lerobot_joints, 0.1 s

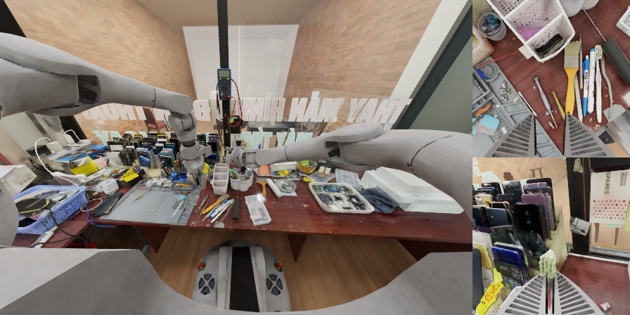R joints -1 -21 -114 -77 113 8 -26, 523 90 175, 79 40 -47, 37 -91 -16, 7. L joints -28 37 125 -84 -107 68 -3, 284 211 152, 6 -4 -100, -64 -77 0, 37. Base. Camera -235 25 618, 86 0 -50, 1 -100 0
{"right_j1.pos": -1.0, "right_j2.pos": -20.7, "right_j3.pos": -114.4, "right_j4.pos": -77.2, "right_j5.pos": 112.7, "right_j6.pos": 7.6, "right_j7.pos": -26.4, "right_grip.pos": 6, "left_j1.pos": -28.1, "left_j2.pos": 37.4, "left_j3.pos": 124.8, "left_j4.pos": -84.3, "left_j5.pos": -106.9, "left_j6.pos": 68.2, "left_j7.pos": -3.5, "left_grip.pos": 31, "forward.pos": 0.0, "left.pos": 0.0, "turn_left.pos": 0.0}

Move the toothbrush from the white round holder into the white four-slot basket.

{"right_j1.pos": -2.0, "right_j2.pos": -20.0, "right_j3.pos": -114.7, "right_j4.pos": -76.0, "right_j5.pos": 112.3, "right_j6.pos": 8.2, "right_j7.pos": -26.0, "right_grip.pos": 1, "left_j1.pos": -28.1, "left_j2.pos": 37.4, "left_j3.pos": 124.8, "left_j4.pos": -84.3, "left_j5.pos": -106.9, "left_j6.pos": 68.2, "left_j7.pos": -3.5, "left_grip.pos": 31, "forward.pos": -0.1, "left.pos": 0.0, "turn_left.pos": 0.0}
